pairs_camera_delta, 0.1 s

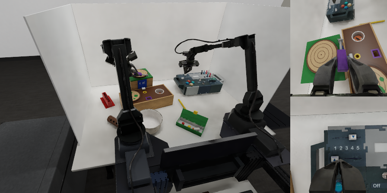R 325 -193 1140, -7 57 82, 99 -8 14, 0. L -60 -159 960, 67 30 68, 25 78 -58, 23. Camera 664, 0 -81 -59

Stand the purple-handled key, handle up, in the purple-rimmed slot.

R: position x=+19 y=-9 z=+4 rotation rx=+0.9 ry=+1.5 rz=+0.5 | L: position x=+10 y=+6 z=-25 rotation rx=+3.4 ry=+1.1 rz=+10.7 grip=-23
